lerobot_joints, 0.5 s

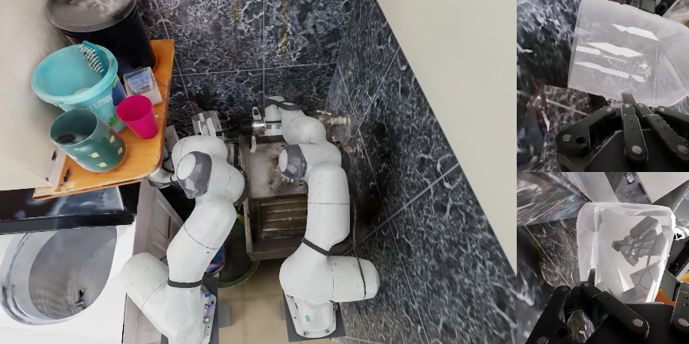R joints -7 67 17 -73 80 102 -110, 698 96 297, 1 100 -1, -87 1 49, 80. L joints 134 -63 -115 -118 -135 91 -4, 690 203 289, 63 -65 -43, -69 -22 -69, 1. Camera -83 -37 1313, 47 -3 -88, -9 -100 -1
{"right_j1.pos": -7.0, "right_j2.pos": 66.9, "right_j3.pos": 17.2, "right_j4.pos": -72.8, "right_j5.pos": 79.5, "right_j6.pos": 102.2, "right_j7.pos": -109.5, "right_grip.pos": 91, "left_j1.pos": 133.7, "left_j2.pos": -63.4, "left_j3.pos": -115.3, "left_j4.pos": -118.4, "left_j5.pos": -134.6, "left_j6.pos": 90.8, "left_j7.pos": -4.4, "left_grip.pos": 1}

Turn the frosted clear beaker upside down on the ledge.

{"right_j1.pos": -6.7, "right_j2.pos": 65.2, "right_j3.pos": 17.5, "right_j4.pos": -75.6, "right_j5.pos": 81.3, "right_j6.pos": 101.8, "right_j7.pos": -47.4, "right_grip.pos": 90, "left_j1.pos": 132.7, "left_j2.pos": -61.6, "left_j3.pos": -115.8, "left_j4.pos": -120.0, "left_j5.pos": -136.1, "left_j6.pos": 89.1, "left_j7.pos": -2.1, "left_grip.pos": 0}
